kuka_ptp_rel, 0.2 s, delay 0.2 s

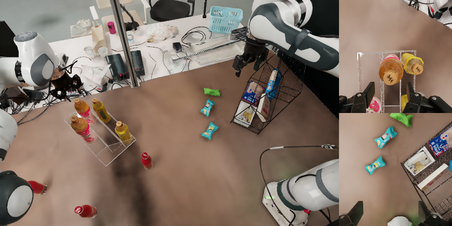R joints 8 -2 1 -93 -1 83 4, 497 -456 450, -16 -3 -99, 5 -100 2, 88. L joints -11 35 -9 -61 6 100 -47, 719 330 331, 6 -2 -100, 49 -87 4, 56. Camera 52 55 1047, 50 -17 -85, -31 -95 0

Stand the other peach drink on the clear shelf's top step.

L: PTP_REL {A1 -0.04, A2 0.29, A3 0.07, A4 -0.03, A5 0.00, A6 0.18, A7 0.01}
L: GRIP(56.1)
